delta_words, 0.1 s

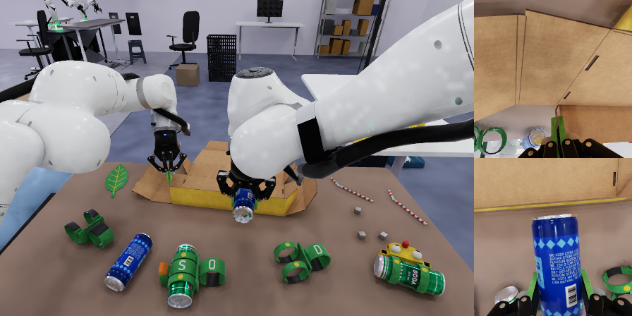R 27 466 514, -1 99 13, 99 3 -15, 54. L -216 537 702, 12 79 -60, 97 2 23, 4. Camera 595, 1 54 84, 100 -1 0

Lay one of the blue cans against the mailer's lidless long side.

R left 34 down 52 away 4 tipaway 4 cw 1 tipright 2 close 41 L right 0 tipaway 0 close 4
